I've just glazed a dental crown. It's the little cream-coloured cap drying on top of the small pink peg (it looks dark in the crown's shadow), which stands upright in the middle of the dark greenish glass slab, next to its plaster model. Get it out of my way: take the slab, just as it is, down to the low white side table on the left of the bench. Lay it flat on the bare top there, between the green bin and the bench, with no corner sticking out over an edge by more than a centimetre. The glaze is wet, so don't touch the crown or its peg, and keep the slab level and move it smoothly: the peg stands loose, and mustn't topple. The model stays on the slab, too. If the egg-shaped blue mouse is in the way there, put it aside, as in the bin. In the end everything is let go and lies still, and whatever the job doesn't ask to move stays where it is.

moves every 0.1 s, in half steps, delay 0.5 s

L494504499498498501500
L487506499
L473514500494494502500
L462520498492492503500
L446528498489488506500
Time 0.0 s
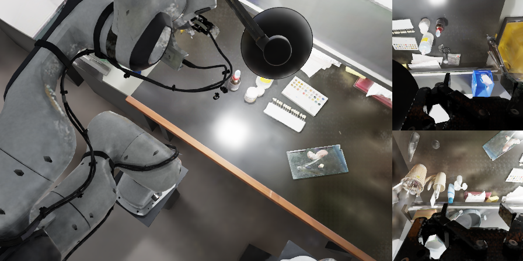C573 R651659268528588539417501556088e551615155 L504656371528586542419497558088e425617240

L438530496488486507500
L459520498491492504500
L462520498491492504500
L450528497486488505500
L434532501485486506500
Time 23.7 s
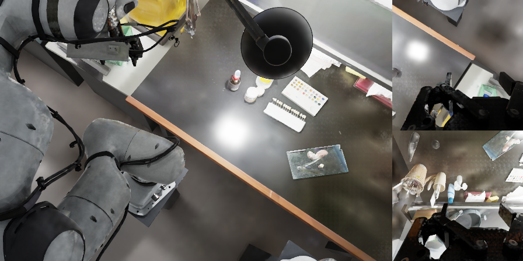C573 R651659268528588539417501556087e551615155 L449680354499600491400499504084e435610241

L579478486496528508500e452502533
L592474477497534510500e444504542
L597470463499536508500e440506547
L599466449499540508500e439508555
L595466437498542511500e440506567
L591466425499544513500e444504579
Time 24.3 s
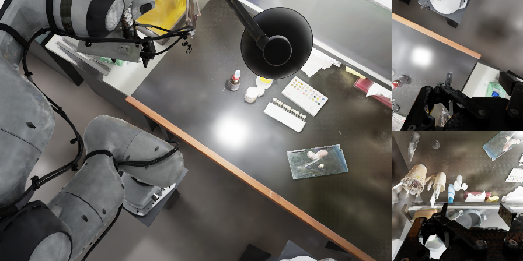C573 R651659268528588539417501556087e551615155 L461677353494599490402496522084e429610246

L583466414502546513500e447506584
L566468407506544511500e451510586
L548468403507544510500e458512585
L535470402507544510500e468510588
L521472407507540510500e479506590
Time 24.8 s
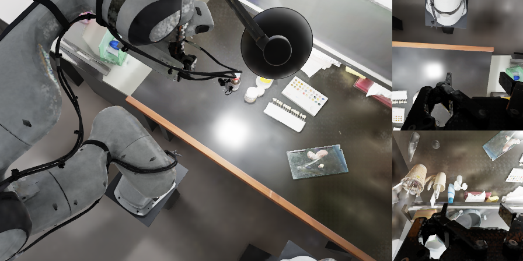C573 R651659268528588539417501556087e551615155 L487669339481598494419488558084e414612261

L510476416509536508500e488504586
L498478427508532507500e491506576
L492482439506528505500e495508564
L490486453505522504500e498506551
L491490467506516501500e500506537
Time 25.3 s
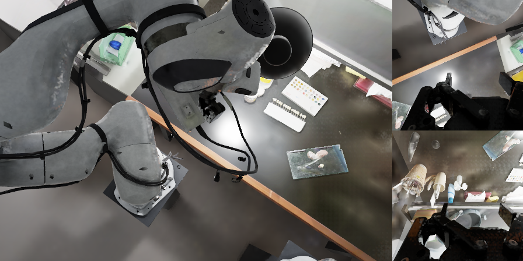C573 R651659268528588539417501556087e551615155 L499661314472596509452478585084e405614282

L491494482503508500500e498506521
L495498494e498504507
hold
hold
hold
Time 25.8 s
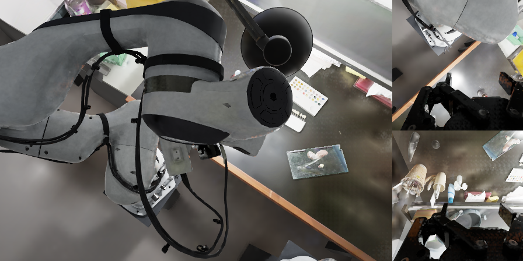C573 R651659268528588539417501556087e551615155 L498656299472593522476471593084e404614298

hold
L506502498e504496502
L523504491496500498500e516484505
L547506480490498497500e533468511
L571506472486496498500e555450517
L590510464484494499500e575438521
L608518458482490499500e590434521
L620526454480484497500e603436516
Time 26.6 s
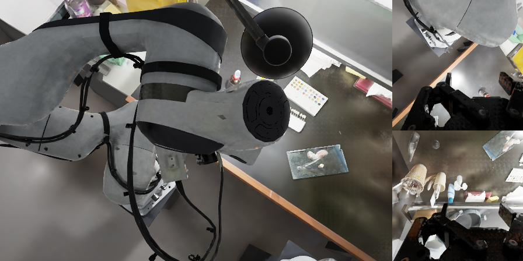C573 R651659268528588539417501556087e551615155 L499656297473594521476472593084e407612300

L633534454480478497500e616438509
L642544453482474499500e629444500
L650558457486470498500e640452491
L655572468490466497500e645462480
L654582476495464496500e645476470
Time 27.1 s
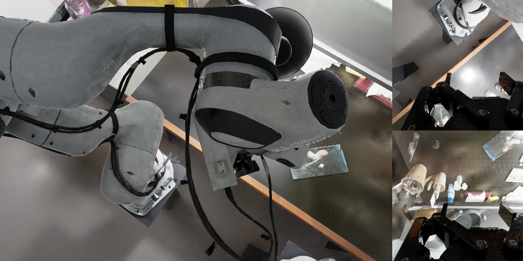C573 R651659268528588539417501556087e551615155 L524661288474597504467487594084e425600302

L650590491499462496500e643490462
L644596503505460494500e637502454
L634596513510462493500e626514449
L623592521513466491500e612524447
L610584531514468489500e600530446
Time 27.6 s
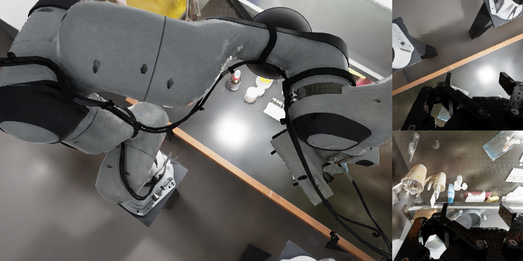C573 R651659268528588539417501556087e551615155 L563678279479597486440499580084e459589298

L594572533516472488500e581532445
L582560534518478487500e567532446
L568552535514484489500e558532457
L544534522510488493500e537522473
L524510512506494495500e517512485
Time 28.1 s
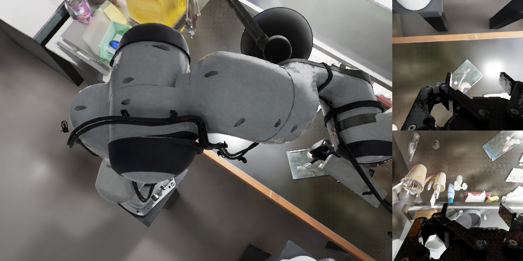C573 R651659268528588539417501556087e551615155 L597704284490599489416498555084e490592286

L508502501e505504494
hold
hold
hold
hold
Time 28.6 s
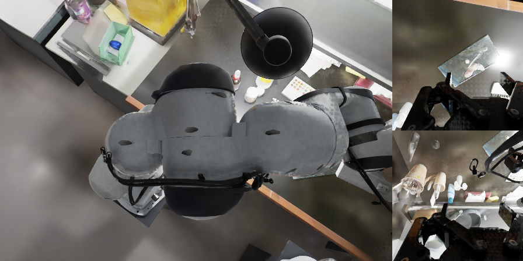C573 R651659268528588539417501556087e551615155 L612715291499600500409499542084e503598277

L500504503500498500500
L499510508500494500500
L498524521500486500500
L499534528499482498500
L498546538499478498500
L498550544500474500500
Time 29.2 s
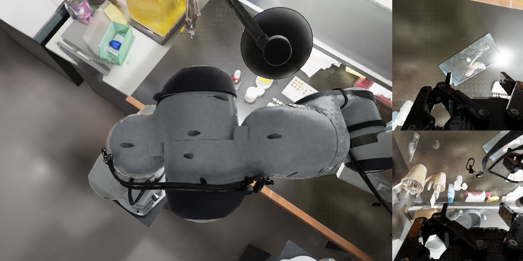C573 R651659268528588539417501556087e551615155 L612715291499600501409499541084e505599277

L498536531500482500500
L500534527500482500500
L499540533497476500500
L498544541500478500500
L500546537499480498500
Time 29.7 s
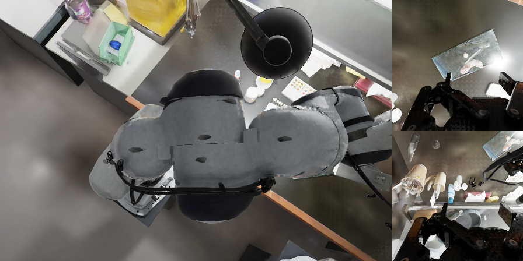C573 R651659268528588539417501556087e551615155 L610724300499600501403499524084e508601276

L500544530499476498500
L498540531500482500500
L500544527500486500500
L505540516499486498500
L503538520499488498500
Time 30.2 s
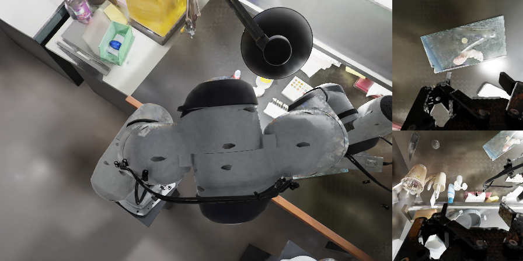C573 R651659268528588539417501556087e551615155 L610734309499600500400499505084e515606275

L503534510500494500500
L504526499499496498500
L501530504
L502524506500498500500
L501516502
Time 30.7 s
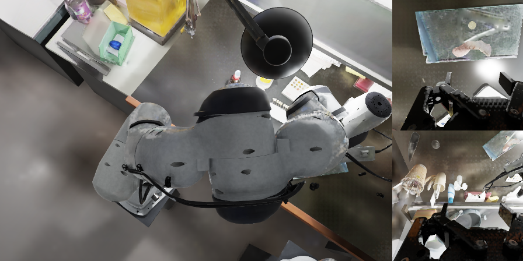C573 R651659268528588539417501556087e551615155 L609746317499600501401499489084e521611275

L506514498
L502518499
L503516500
L503510498
L503510498
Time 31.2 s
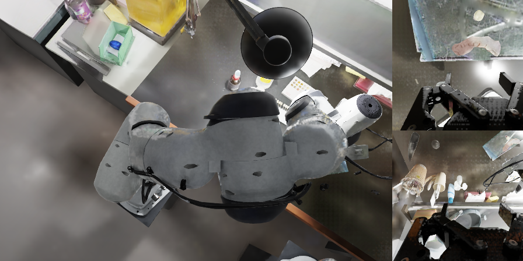C573 R651659268528588539417501556087e551615155 L609751318499600501401499487084e524615275

L503512500
L503508500
hold
hold
hold
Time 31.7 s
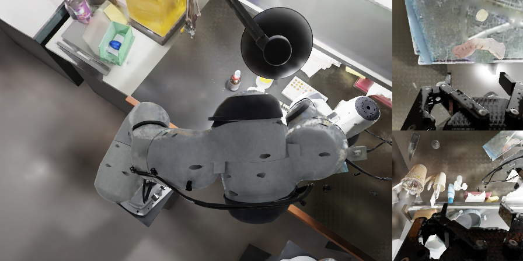C573 R651659268528588539417501556087e551615155 L609754317499600501401499487084e526617275

hold
L499502498
L500504500
L500506500
L500508500
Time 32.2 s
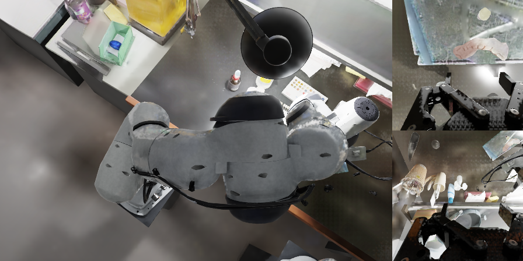C573 R651659268528588539417501556087e551615155 L609755318499600501401499487084e527618275

L501508502
L503506500
L503506500
L503506500
L501506502
L502506503
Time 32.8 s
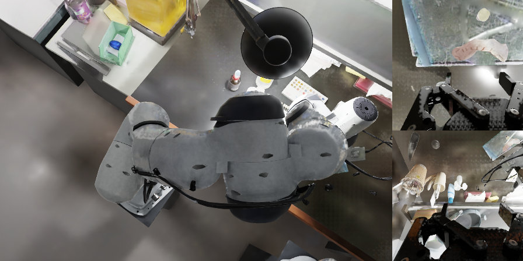C573 R651659268528588539417501556087e551615155 L609757317499600500401499487084e527618275

L503506500
L503508500
L501510502
L500500500
hold
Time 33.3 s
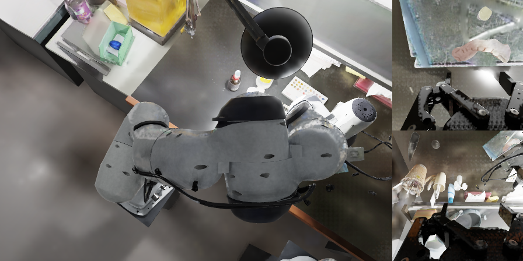C573 R651659268528588539417501556087e551615155 L609758317499600500401499487084e527619275

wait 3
L500498500
L500498497
L500498497
L501500492
L500500490
L502500486
L503500483
L503498480500502500500
L503498478
L503498478500504500500
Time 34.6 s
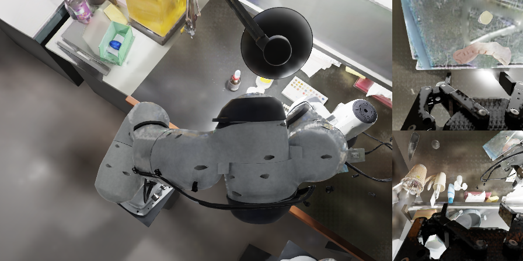C573 R651659268528588539417501556087e551615155 L609758316499600500401499487084e527619275

L503500478
L502500476499504498500
L504500475
L504500475500504500500
L503498478
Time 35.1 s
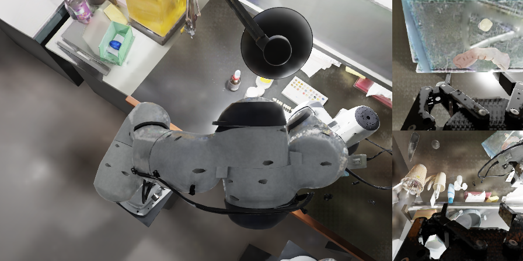C573 R651659268528588539417501556087e551615155 L610758311499600501401499489084e527619273

L502498476500502500500
L503500478500504500500
L502500476
L504500475500504500500
L504500475
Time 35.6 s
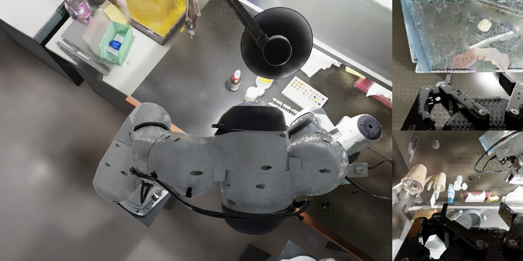C573 R651659268528588539417501556087e551615155 L611758305499600501400499492084e526618271

L502500476499502498500
L502500476499504498500
L502500476
L502498476500504500500
L502498476
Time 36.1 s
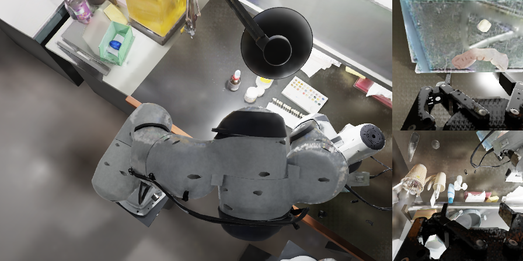C573 R651659268528588539417501556087e551615155 L612758299499600501400499495084e525618268

L502498476500502500500
L502500476498504501500
L502500476
L502498476500504500500
L502500476
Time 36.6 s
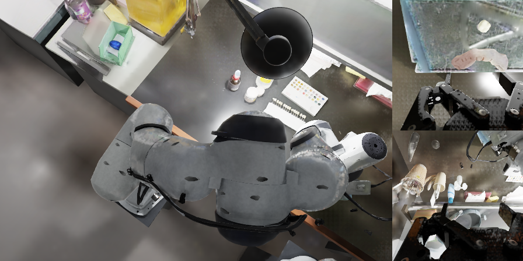C573 R651659268528588539417501556087e551615155 L612758293500600501400500498084e524618267

L501500474500504500500
L501500477
L502500479500504500500
L502500476
L501500474500502500500
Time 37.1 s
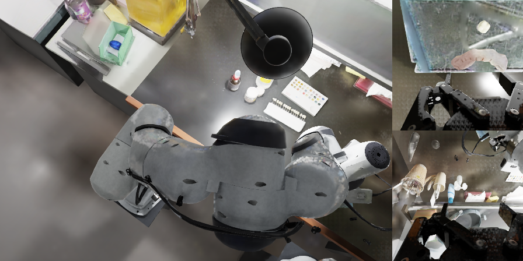C573 R651659268528588539417501556087e551615155 L612758286499600500400499501084e524618265

L499500476500504500500
L501500477
L501500477499504498500
L501500474
L501500474500504500500
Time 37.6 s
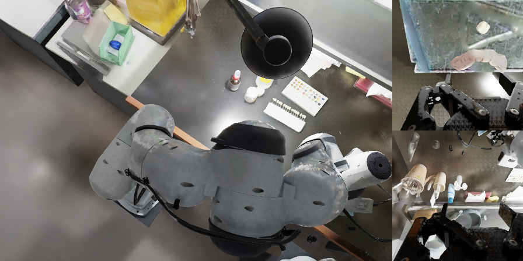C573 R651659268528588539417501556087e551615155 L612758281499600501400499504084e523618263

L499498476
L499498476500502500500
L499500478500504500500
L499500476
L499500476500504500500
